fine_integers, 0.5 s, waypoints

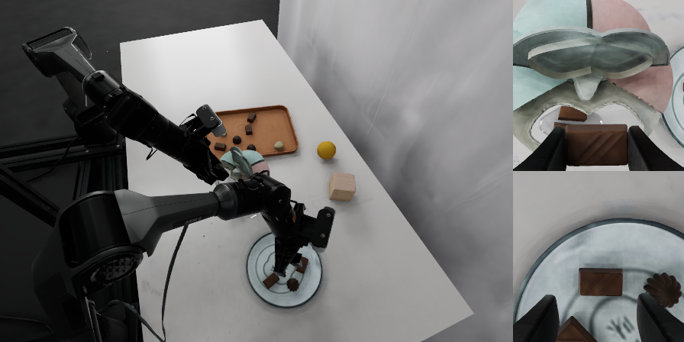R 439 -273 74, 29 -28 -92, -63 -77 4, 46. L 313 -71 188, 54 -8 -84, 17 -96 20, 34. Camera 282 -425 681, 18 54 -82, 95 -32 0
43875,-27305,7374,27510,-9717,5570,4565,31300,-7062,18844,28568,3382,8238,3427

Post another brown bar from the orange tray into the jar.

44400,-28023,7201,27223,-10325,5754,4656,31837,-7517,19152,28504,3722,8563,2378
